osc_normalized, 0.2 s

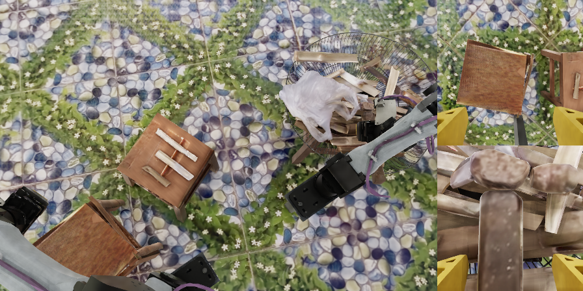R 55 -512 332, 34 -36 -87, -56 -82 12, 62. L 301 392 616, 28 10 -96, 35 -94 1, 64. Camera 25 86 1348, 24 -16 -96, -55 -83 0

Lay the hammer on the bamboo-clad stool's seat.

[0.001, 0.000, -0.006, 0.008, -0.004, 0.003, -0.34, 0.000, 0.000, 0.000, 0.000, 0.000, 0.000, -0.38]
